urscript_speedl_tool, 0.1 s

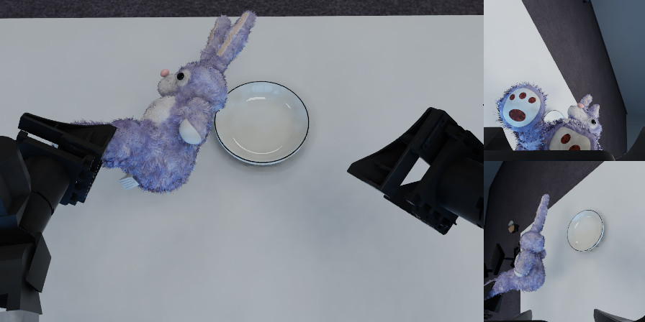R 158 567 247, -45 58 68, 70 70 -13, 74. L -182 613 323, 9 44 89, 43 -83 36, 44. Camera 895, 0 90 44, 100 0 0

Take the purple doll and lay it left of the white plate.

speedl(in_tool([-0.002, 0.004, 0.002, 0.02, 0.00, 0.04]), a=5) # right
rq_move(0) # right
speedl(in_tool([0.117, -0.089, 0.003, 0.05, 0.19, -0.09]), a=5) # left
rq_move(253) # left
